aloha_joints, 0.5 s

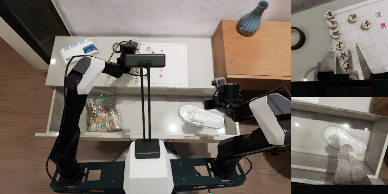R joints 6 61 -10 -23 -4 -3, 236 -318 371, 48 4 -88, 9 -100 0, 0. L joints -37 120 -87 -23 20 8, 509 31 344, 69 -28 -66, -38 -92 0, 40. Camera -27 -2 1230, 32 0 -95, -4 -100 -1
[-0.650, 2.093, -1.526, -0.393, 0.348, 0.145, 0.40, 0.097, 1.071, -0.182, -0.401, -0.061, -0.044, 0.00]

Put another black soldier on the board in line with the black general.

[-0.513, 1.893, -1.154, -0.521, 0.177, 0.204, 0.41, 0.097, 1.071, -0.182, -0.401, -0.061, -0.044, 0.00]
